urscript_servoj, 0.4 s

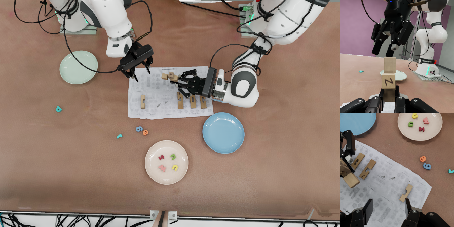R joints 36 3 8 -130 -4 155 13, 440 -96 225, 26 24 -93, 57 -82 -6, 57. L joints -5 38 -21 -114 -88 107 143, 436 36 178, -27 -96 -2, -95 27 14, 20. Camera 876 25 1043, -31 0 -95, -1 100 0
servoj([0.6335, 0.0538, 0.1411, -2.2768, -0.0693, 2.7047, 0.2269]) # right
rq_move(93) # right
servoj([-0.0895, 0.6711, -0.3679, -1.9875, -1.5439, 1.8659, 2.4892]) # left
rq_move(198) # left

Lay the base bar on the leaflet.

servoj([0.5928, 0.0522, 0.1819, -2.2093, 0.3483, 2.6211, -0.4597]) # right
rq_move(92) # right
rq_move(255) # left
